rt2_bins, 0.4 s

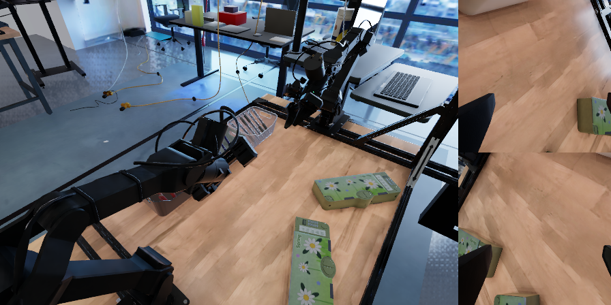R 23 -152 174, 4 79 -62, 56 -53 -64, 80. L 34 148 180, 10 -77 -63, -46 -60 65, 80. Camera -258 517 629, 49 -59 -64, -77 -63 0

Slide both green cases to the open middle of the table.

0 98 143 122 91 171 107 0 94 113 122 159 162 138 0
